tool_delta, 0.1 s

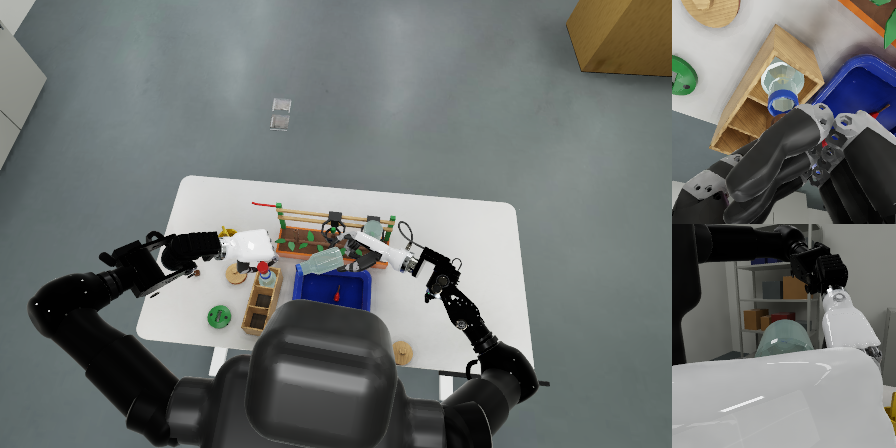R 14 913 359, -93 -6 -37, -37 2 93, 49, tips -37 123 192, -34 193 197, -41 131 146, -61 134 136, -82 139 129. L -176 1020 375, 18 92 -35, 91 -2 41, 28, tips 52 111 186, 56 175 196, 56 125 144, 76 130 135, 97 134 126. Camera 1180, 1 90 44, 100 -2 0

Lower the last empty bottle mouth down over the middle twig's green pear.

R516514496505462493451i500500500 L501500500500499500472i500500500
